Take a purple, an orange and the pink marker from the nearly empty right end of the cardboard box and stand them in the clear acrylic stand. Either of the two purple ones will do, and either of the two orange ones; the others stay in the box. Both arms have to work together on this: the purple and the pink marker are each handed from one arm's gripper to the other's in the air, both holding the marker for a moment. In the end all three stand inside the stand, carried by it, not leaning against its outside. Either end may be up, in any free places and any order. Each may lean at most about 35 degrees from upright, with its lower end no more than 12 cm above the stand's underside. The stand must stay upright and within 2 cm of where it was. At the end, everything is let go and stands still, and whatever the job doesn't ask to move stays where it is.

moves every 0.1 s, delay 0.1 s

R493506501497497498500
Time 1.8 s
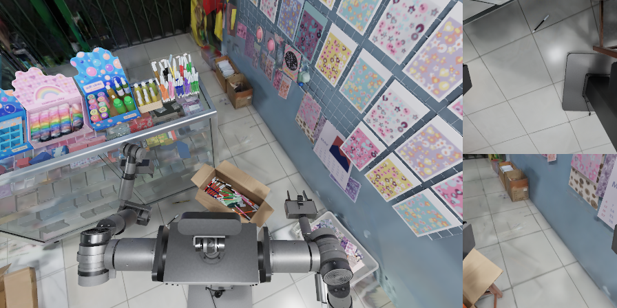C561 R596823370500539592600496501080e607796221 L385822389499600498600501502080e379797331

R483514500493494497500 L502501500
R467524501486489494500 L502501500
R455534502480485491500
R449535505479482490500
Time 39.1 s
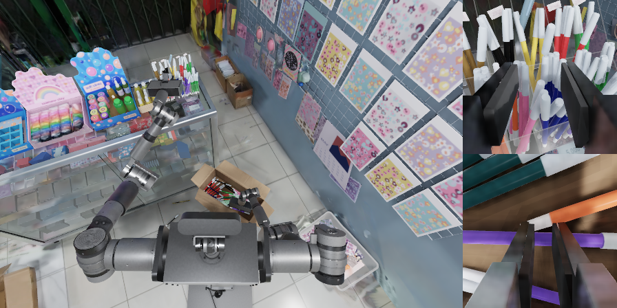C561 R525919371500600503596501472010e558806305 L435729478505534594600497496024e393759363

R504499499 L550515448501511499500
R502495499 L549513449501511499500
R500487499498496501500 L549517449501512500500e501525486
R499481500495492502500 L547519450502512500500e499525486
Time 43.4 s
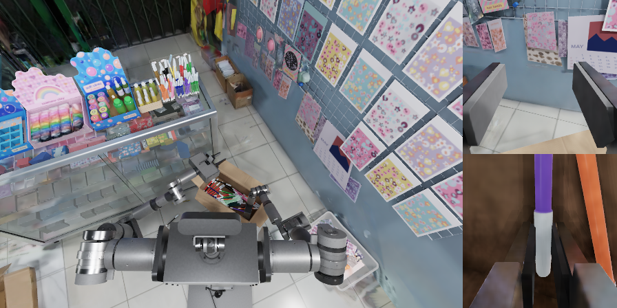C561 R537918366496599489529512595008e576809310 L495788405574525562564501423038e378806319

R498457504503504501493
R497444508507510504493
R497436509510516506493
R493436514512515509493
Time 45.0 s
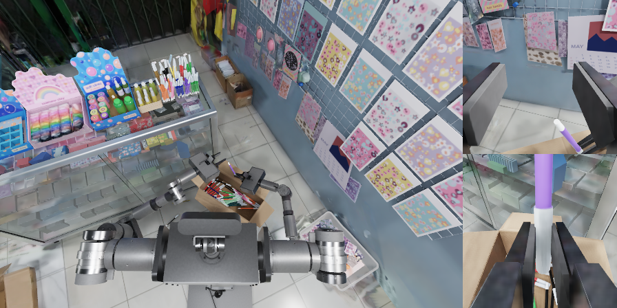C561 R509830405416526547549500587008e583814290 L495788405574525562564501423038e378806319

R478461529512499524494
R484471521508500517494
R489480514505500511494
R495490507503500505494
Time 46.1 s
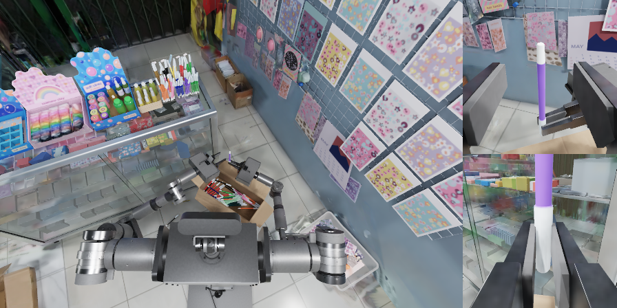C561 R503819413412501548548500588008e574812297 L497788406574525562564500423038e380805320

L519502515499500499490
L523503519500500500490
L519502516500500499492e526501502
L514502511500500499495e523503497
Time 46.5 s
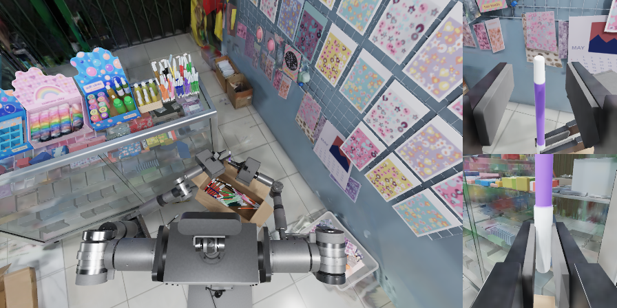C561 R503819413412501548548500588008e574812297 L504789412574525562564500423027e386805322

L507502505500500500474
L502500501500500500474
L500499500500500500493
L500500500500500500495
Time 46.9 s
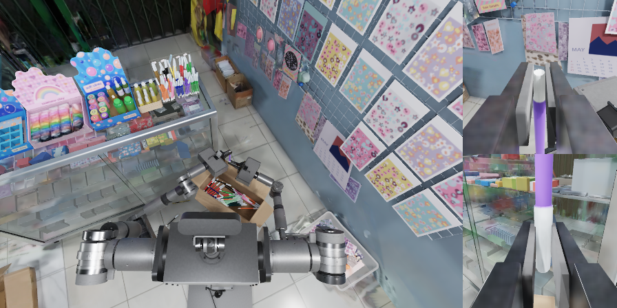C561 R503819413412501548548500588008e574812297 L506790413574525562564499423006e390805322

L500500500500500500495
L500500500500500500495
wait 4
R500500500500500500518
R500500500500500500518
R500500500500500500507
hold
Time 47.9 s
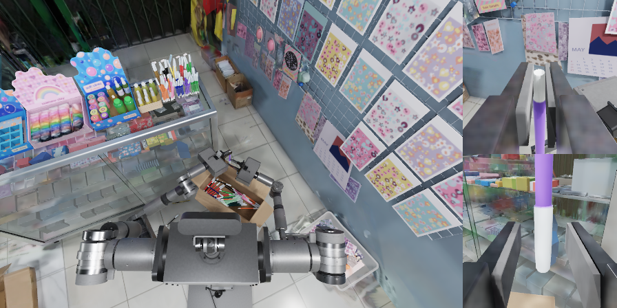C561 R503819413412501548548500588025e574812297 L506790413574525562564499423006e390805322

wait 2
R506502498 L496497502
R511504495 L492495504
R522509488500500500505 L483481512500497500495
R532513483500500500505 L476469520500493500495
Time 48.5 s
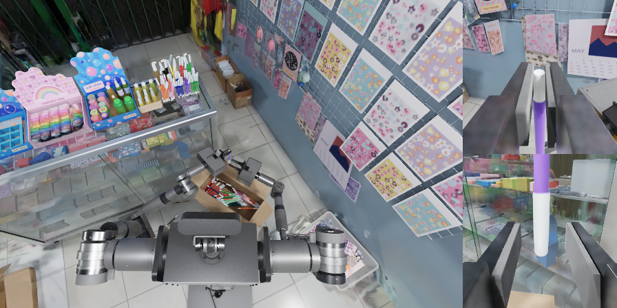C561 R509820410412500548548499588029e577813294 L501785417572525564567499426006e392804325

R536516482499500500507 L475452526501487500495e527496507
R537516481499500500505 L474442530501482500495e541492512
R527512486 L477435530501481498495
R517509492 L477436531501482500495
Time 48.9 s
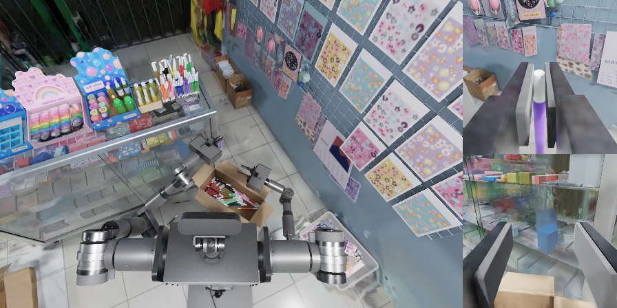C561 R522825403412500548548500588035e583814289 L488763430552526581584500446006e401797332

R508505496 L475439531501482499495
R503502499 L472437533502481499495e515459544
L469443534501481500495e503452548
L463442537502480502495
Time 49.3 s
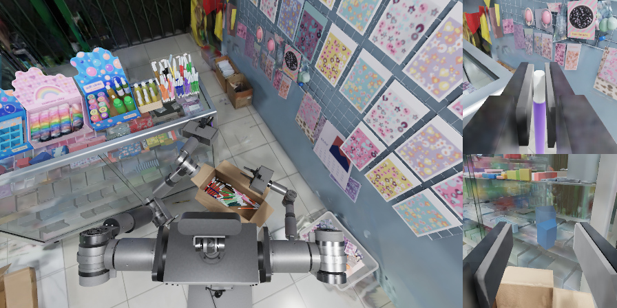C561 R523826403412500548548500588035e584815288 L477743443530526592595500469006e411785344

L463447537501480500495
L462449537501481499495e500447535
L461451537501481500495e491442536
L459452536502481502495
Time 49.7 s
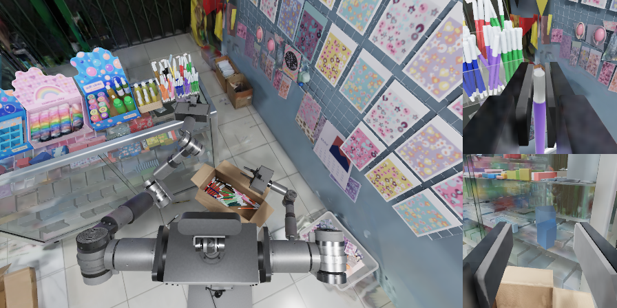C561 R523826403412500548548500588035e584815288 L460723459501526597600500499006e413765358

L471465526501486501495
L483476516501491500495e492466515
L492488508501496500495e489479510
L496494502
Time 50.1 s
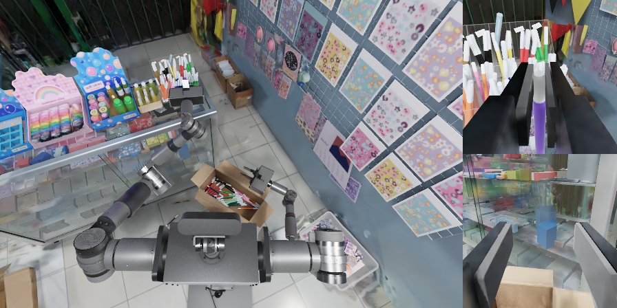C561 R523826403412500548548500588035e584815288 L451713467487524596599499514006e412751365

hold
hold
hold
L494494506
L487487512500501500495
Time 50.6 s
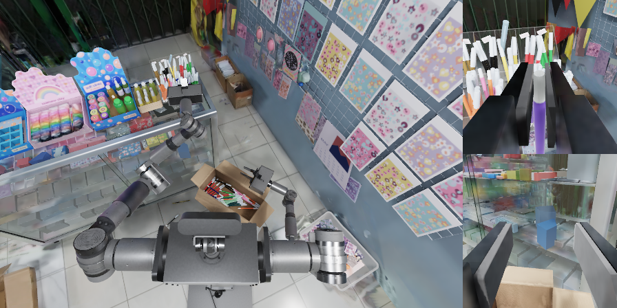C561 R523826403412500548548500588035e584815288 L450711468488525596599500513006e408747367

L474475522500502500507
L464467530500502500500e470469511
L459467532501502500500e469468510
L458469533
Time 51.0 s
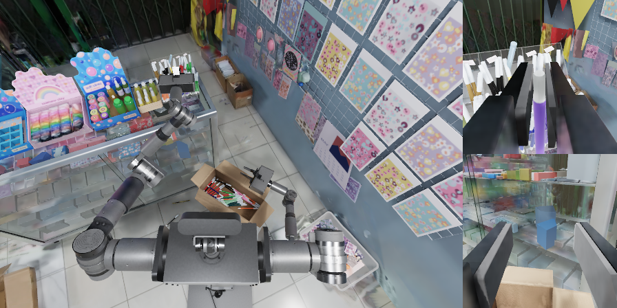C561 R523826403412500548548500588035e584815288 L437700481492524597600500509007e400738369

L459481534
L462491533500500500500
L468498528
L472505524
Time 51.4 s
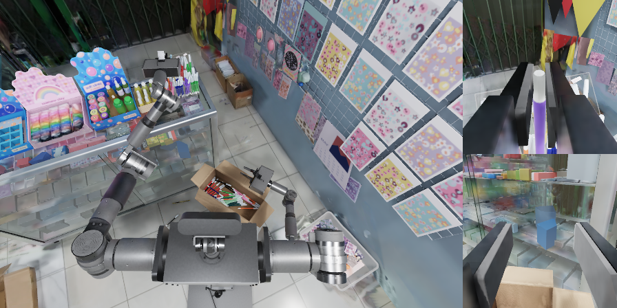C561 R523826403412500548548500588035e584815288 L424697493492524597600500508007e394733371

L485515512
L495523503e503520497
L499529501e505525496
L501531500498500499500
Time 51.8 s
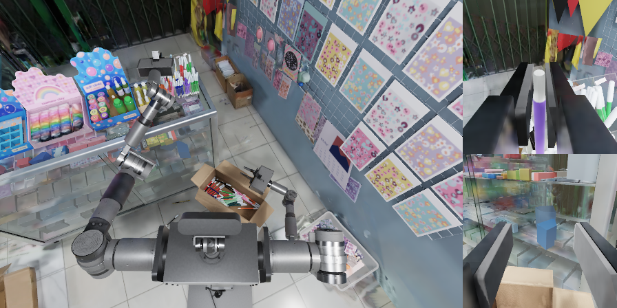C561 R523826403412500548548500588035e584815288 L419704496491524597600501509007e392737370

L500532499497500498500
L499532499497500498500
L499533500496500499500
L499532501496500499500
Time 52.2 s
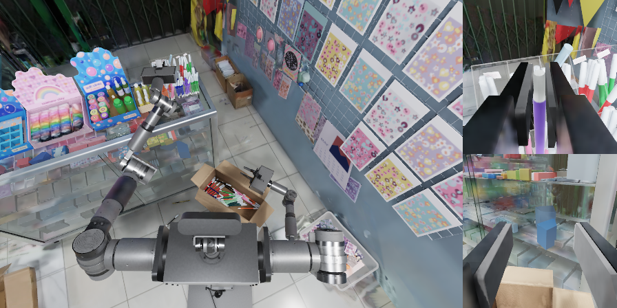C561 R523826403412500548548500588035e584815288 L420719496492529595600499508007e392744368

L498529503496500498500
L498528504496500498500
L498526505496500499500
L498527505496500499500
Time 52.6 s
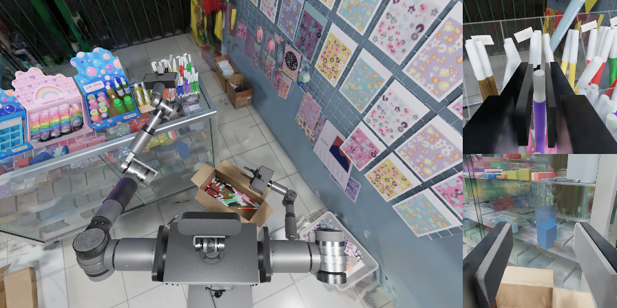C561 R523826403412500548548500588035e584815288 L419730498493534594600497508007e392748367

L498519503497500499500
L499514502
L500506501
L500503500
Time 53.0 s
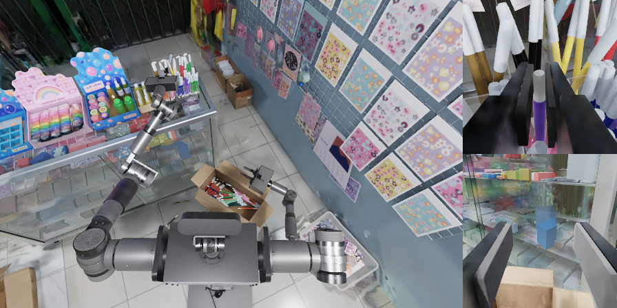C561 R523826403412500548548500588035e584815288 L419735499494537593600497508007e392749367

hold
hold
L500500500499500500514
L500500500499500500512
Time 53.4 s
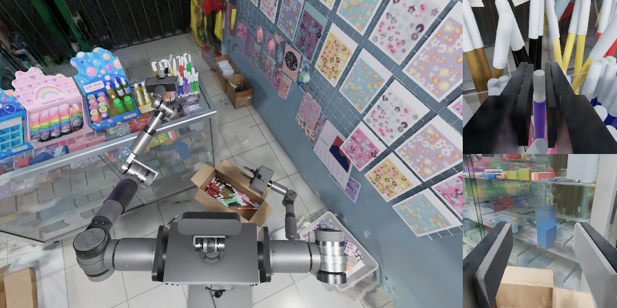C561 R523826403412500548548500588035e584815288 L419735499493537593600497508017e392749367

hold
hold
hold
hold
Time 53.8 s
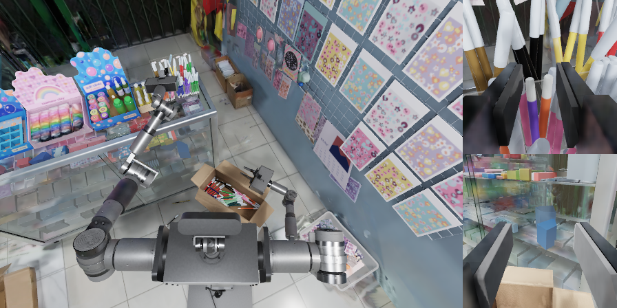C561 R523826403412500548548500588035e584815288 L419735499493537593600497508019e392749367

L500495497
L500489495
L502480489501499500506
L504473483502499500506
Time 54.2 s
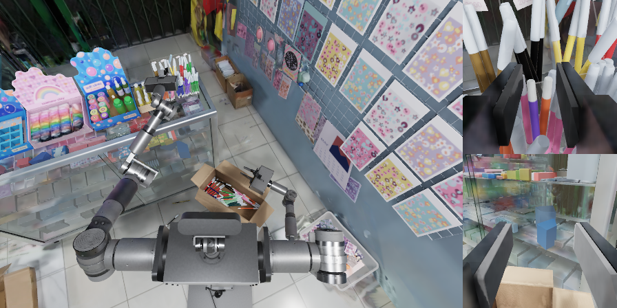C561 R523826403412500548548500588035e584815288 L418732496492538592600497509023e392749367

L512474473504499501519
L517478464506498502517
L522483460507499502521
L523487459506499502517
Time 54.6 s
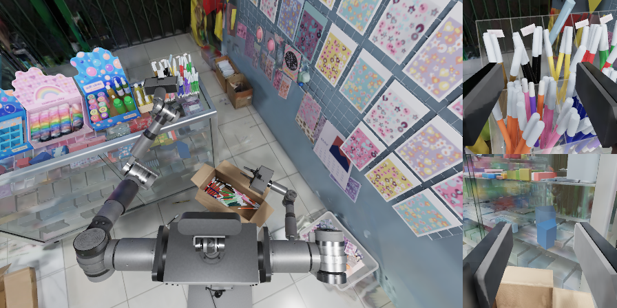C561 R523826403412500548548500588035e584815288 L423721482489529595599499512054e393752366

L518492469504499502511
L513494480503499501506
L507498491
L504500498e496498501
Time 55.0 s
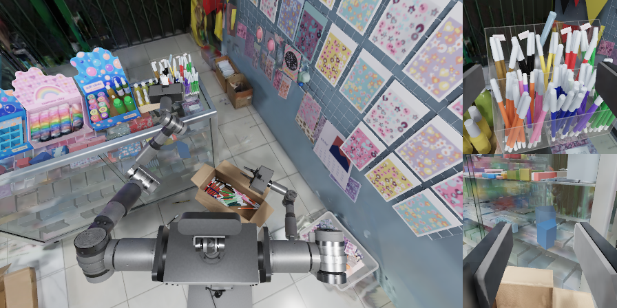C561 R523826403412500548548500588035e584815288 L429717472487524596599500514064e396757364

Le495498501
hold
hold
hold
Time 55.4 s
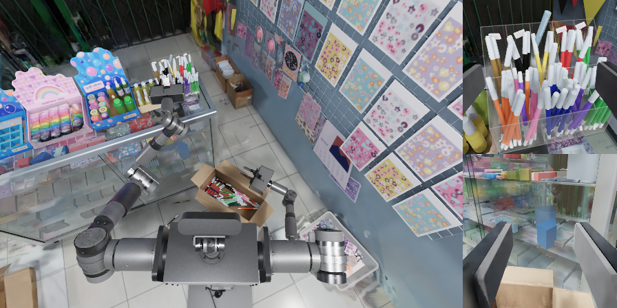C561 R523826403412500548548500588035e584815288 L430718472487525596599499514064e395757365

hold
hold
hold
hold
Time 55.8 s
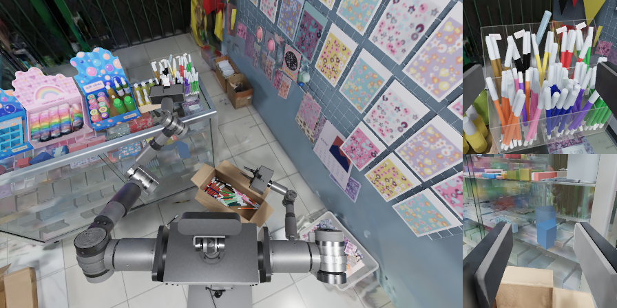C561 R523826403412500548548500588035e584815288 L430718472487525596599499514064e395757365

hold
hold
hold
hold
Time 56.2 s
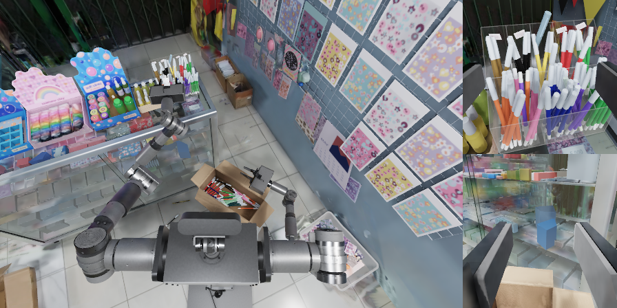C561 R523826403412500548548500588035e584815288 L430718472487525596599499514064e395757365

hold
hold
hold
hold
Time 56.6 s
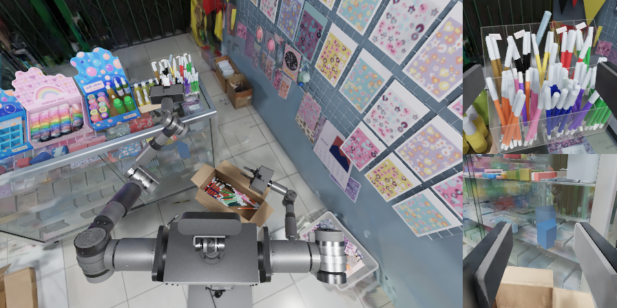C561 R523826403412500548548500588035e584815288 L430718472487525596599499514064e395757365

done
